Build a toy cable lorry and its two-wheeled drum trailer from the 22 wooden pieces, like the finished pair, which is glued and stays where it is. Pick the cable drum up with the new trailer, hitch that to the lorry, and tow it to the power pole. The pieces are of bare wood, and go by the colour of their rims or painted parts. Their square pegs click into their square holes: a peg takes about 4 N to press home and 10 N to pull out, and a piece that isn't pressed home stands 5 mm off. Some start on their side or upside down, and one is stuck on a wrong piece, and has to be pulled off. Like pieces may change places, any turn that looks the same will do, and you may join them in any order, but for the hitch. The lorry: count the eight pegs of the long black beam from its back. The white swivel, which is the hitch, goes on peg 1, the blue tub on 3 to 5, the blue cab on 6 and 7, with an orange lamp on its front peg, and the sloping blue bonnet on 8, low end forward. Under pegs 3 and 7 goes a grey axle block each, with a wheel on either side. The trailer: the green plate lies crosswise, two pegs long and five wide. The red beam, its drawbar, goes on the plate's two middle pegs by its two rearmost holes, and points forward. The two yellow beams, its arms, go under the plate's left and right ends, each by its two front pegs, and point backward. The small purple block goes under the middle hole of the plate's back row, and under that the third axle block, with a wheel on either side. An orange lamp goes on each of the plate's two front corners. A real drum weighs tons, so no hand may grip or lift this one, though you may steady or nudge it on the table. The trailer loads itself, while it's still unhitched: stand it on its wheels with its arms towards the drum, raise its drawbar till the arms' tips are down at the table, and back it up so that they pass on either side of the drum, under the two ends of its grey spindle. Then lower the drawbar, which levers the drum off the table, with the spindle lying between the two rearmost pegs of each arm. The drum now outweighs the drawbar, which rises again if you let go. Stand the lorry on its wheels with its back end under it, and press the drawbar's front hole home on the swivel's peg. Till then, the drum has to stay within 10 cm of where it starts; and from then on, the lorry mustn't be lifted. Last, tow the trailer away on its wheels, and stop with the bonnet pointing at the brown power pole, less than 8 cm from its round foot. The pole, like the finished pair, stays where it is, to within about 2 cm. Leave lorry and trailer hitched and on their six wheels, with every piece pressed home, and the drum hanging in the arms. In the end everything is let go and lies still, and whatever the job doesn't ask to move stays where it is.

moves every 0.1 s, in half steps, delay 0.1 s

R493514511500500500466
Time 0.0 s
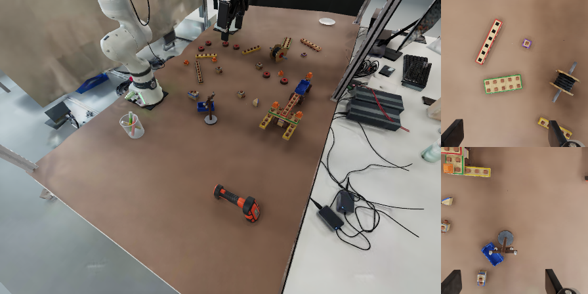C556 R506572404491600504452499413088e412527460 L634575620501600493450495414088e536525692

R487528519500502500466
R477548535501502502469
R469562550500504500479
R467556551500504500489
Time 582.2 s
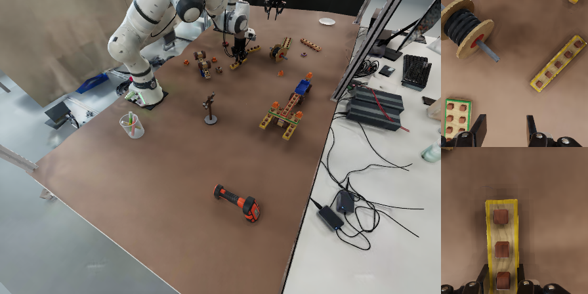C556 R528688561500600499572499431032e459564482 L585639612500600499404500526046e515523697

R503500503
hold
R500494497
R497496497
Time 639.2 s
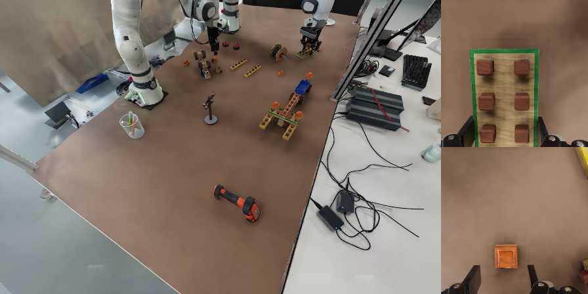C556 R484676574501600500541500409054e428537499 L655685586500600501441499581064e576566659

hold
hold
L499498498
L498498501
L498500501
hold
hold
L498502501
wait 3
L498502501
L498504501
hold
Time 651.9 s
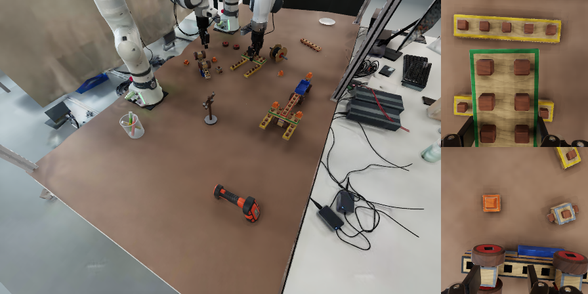C556 R470656559500600500540500409054e400525488 L551671544499600502563499578064e545549649

L492526491493510495490
L495524491492510494490
L498516491494508492490
L501516494495508494490
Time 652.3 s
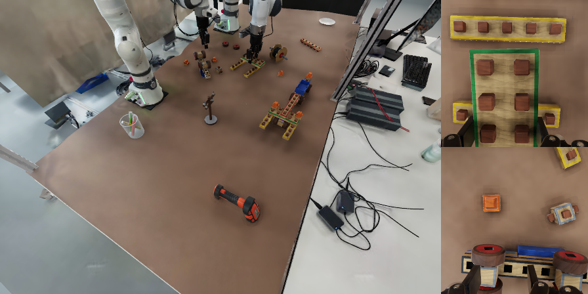C556 R470657559500600500540500409054e400525488 L550675543499600502565499576064e545551647

L502516496495506494490
L503518495495506494490
L502518493495506494490
L502514493493506495490
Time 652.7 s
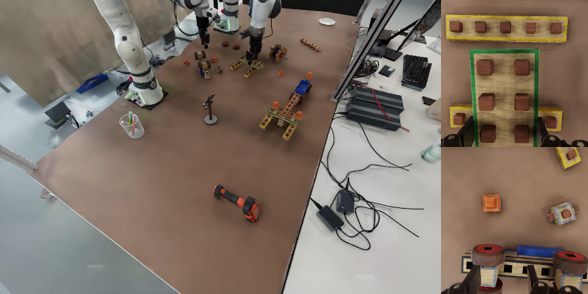C556 R470657559500600500540500409054e400525488 L549677544499600502566499575064e545552646

L501508492492506494490
L504502492492506494490
L502500493495504494490
L502500496495504494490
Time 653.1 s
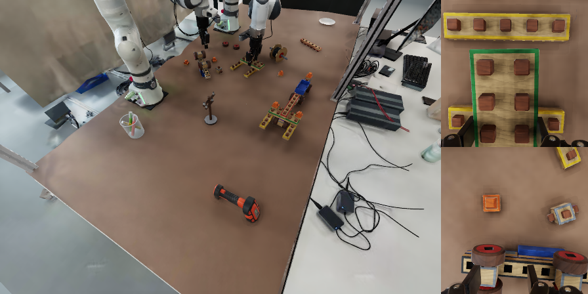C556 R470657559500600500540500409054e400525488 L550678543499600502566499575064e545552646

L502500496495504494490
L500500497495504494490
hold
L498500504
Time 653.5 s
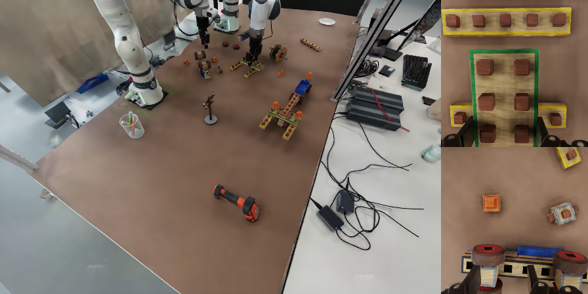C556 R470657559500600500540500409054e400525488 L550678542501600500568500574064e545552646

L499498506
L501496504
L501494504
L501494504
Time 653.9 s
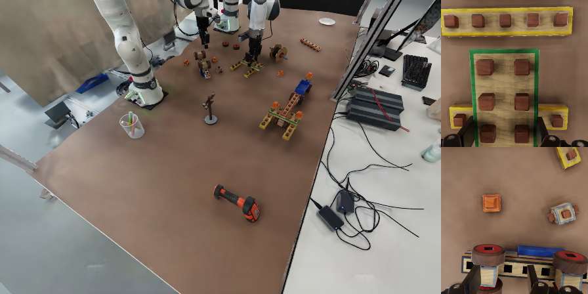C556 R470657559500600500540500409054e400525488 L550679542502600499568500574064e545552646

L501494504
L501494504
L501496502
hold
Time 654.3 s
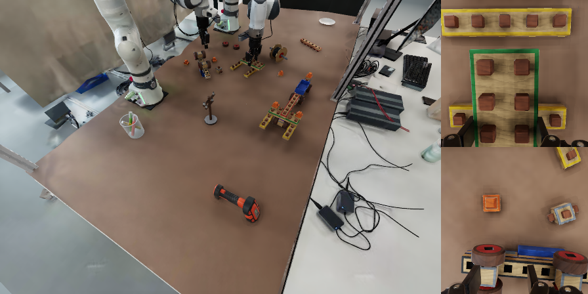C556 R470656559500600500540500409054e400525488 L550678543502600499567499574064e545552646

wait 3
L482504500
L465504498
L439508496
L425508495501502502490
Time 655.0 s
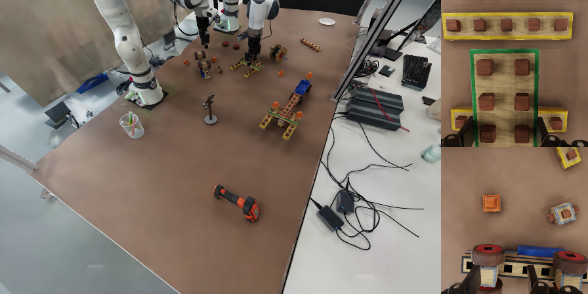C556 R470656559500600500540500409054e400525488 L547678543502600499567499574064e544552646

L434506495
L444506495
L455508496
L463508497
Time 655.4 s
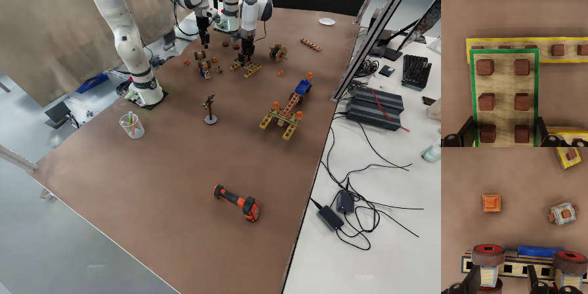C556 R470656559500600500540500409054e400525488 L536679542502600500568499573064e540551645

L468508496
L478514495
L488518495
L493522495
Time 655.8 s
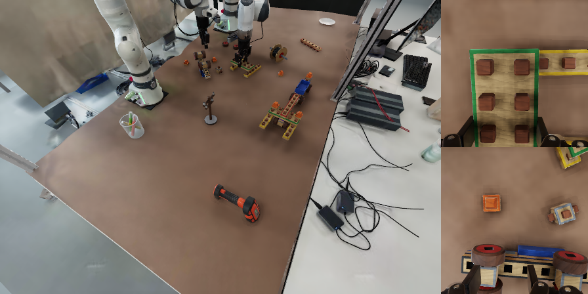C556 R470656559500600500540500409054e400525488 L533680543502600500568498573064e539552644

L496524493
L498522491
L497520490
L497518490
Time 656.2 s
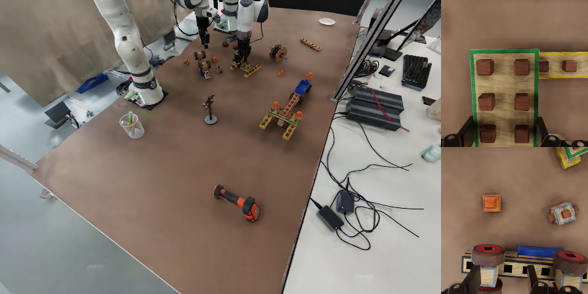C556 R470656559500600500540500409054e400525488 L532681543502600500568498573064e539552644

L497518490
L497516490
L498512491
L499506490
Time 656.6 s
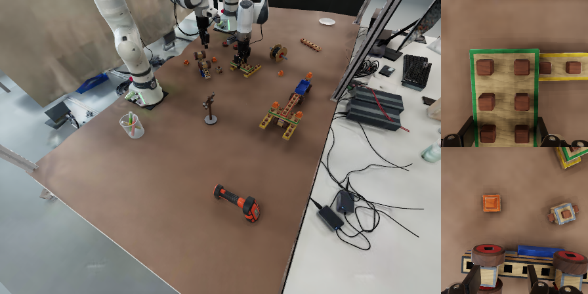C556 R470656559500600500540500409054e400525488 L532684543502600500568499573064e539553643

L499504490
L501502489
L501504489
L501504489
L501504492
L499504493
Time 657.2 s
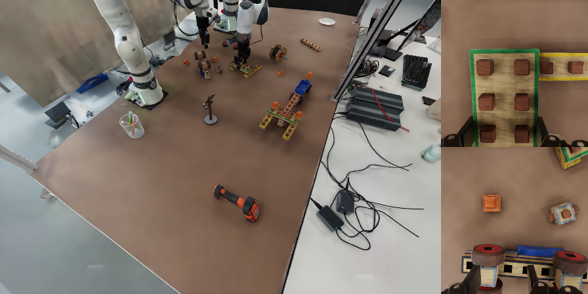C556 R470656559500600500540500409054e400525488 L532684543502600500568499573064e539553643

L499504493
L501502494
L502502496
L502500499
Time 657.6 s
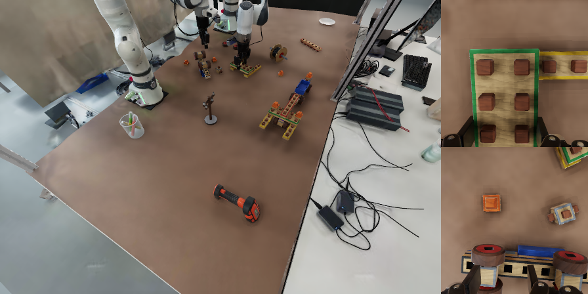C556 R470656559500600500540500409054e400525488 L532685542501600500568499573064e539554642

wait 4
L498500501
hold
hold
L500502503
hold
hold
hold
L501502502
L501502502
L501502502
L500502500
L500504500
hold
L500504500
L500506500
L500506500
L500508500
L500510500
L500510500
L500512500
L500512500
L500512500
L500512500
L500512500
L500512500
L500512500
L500512500
L500512500
L500512500
L500506500
L500500500
L500494500
L500488500
L500484500
L500480500
L500482500
L500486500
L500486503
L500488503
L500488503
L500490503
L500490503
L498492504
L498492504
L498492504
L498492504
L498494504
L498494504
L498494504
L498494504
L498496504
L498496504
L498496504
L498496504
L498496504
L498496504
L498496504
L498496504
L498498504
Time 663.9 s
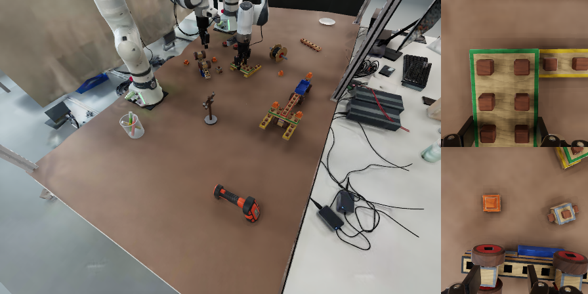C556 R470656559500600500540500409054e400525488 L532684542502600500568499573064e539554642

hold
hold
hold
hold
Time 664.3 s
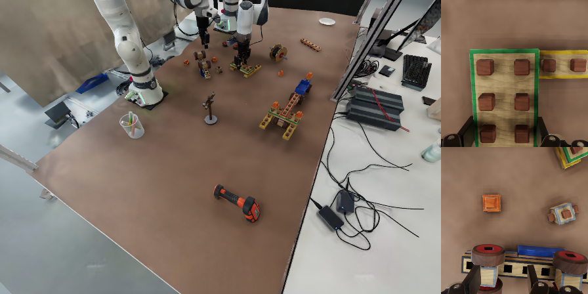C556 R470656559500600500540500409054e400525488 L532684542502600500568499573064e539554642

hold
L499500498
hold
L499502498
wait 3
L499504498
L499504498
L500506497
L500506497
L500506497
L499506498
L500508497
L500508497
L500508497
L500508497
L502508496
L502508496
L502510496
L502510496
L502512496
L502512496
L502512496
L502512496
L502510496
L502510496
L502510496
L502510496
L502510496
L500506497
L500500500
L500494500
L500488500
L500484500
L500480500
L500482500
L500484500
L502486499
L502486496
L502488496
L502488496
L502490496
L502490496
L502490496
L502492496
L502492496
L502492496
L502494496
L502494496
L502496499
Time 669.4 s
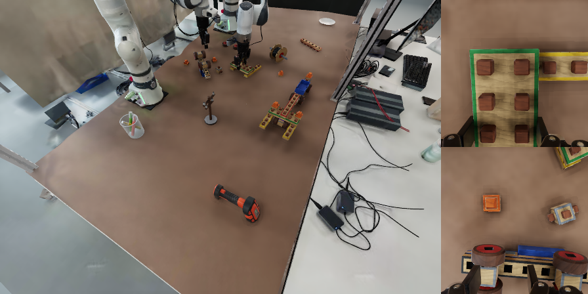C556 R470656559500600500540500409054e400525488 L532685542501600500568499573064e539554642

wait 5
L500498500
hold
L500500500
hold
hold
hold
L500502500
hold
hold
L497502500
L497502500
L499504498
hold
L500504500
L500504500
L499506498
L499506498
L499506498
L499508498
L499510498
L499510498
L499510498
L499510498
L499510498
L499510498
L499510498
L500510500
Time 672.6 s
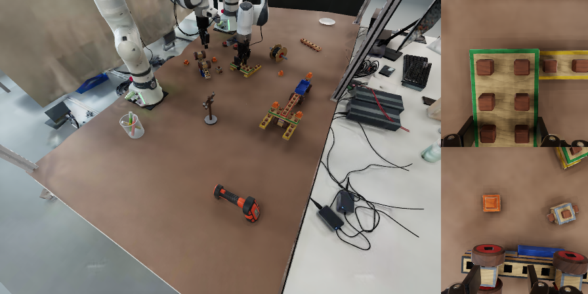C556 R470656559500600500540500409054e400525488 L532685542502600500568499573064e539554642

L500508500
L500508500
L500506500
L498504501
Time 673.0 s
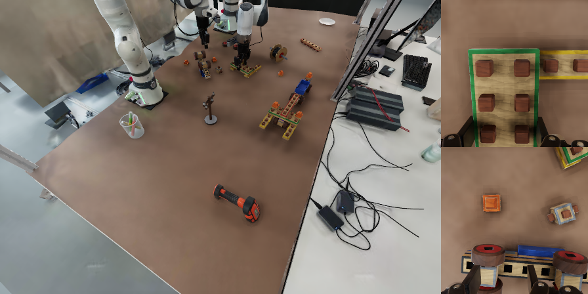C556 R470656559500600500540500409054e400525488 L532686542501600500568499573064e539555642

L498504501
L500502500
L500500500
L500494500501500504490
L500490500506500508490
L500488500508500509490
L500486503509500511490
L500490503508500506490
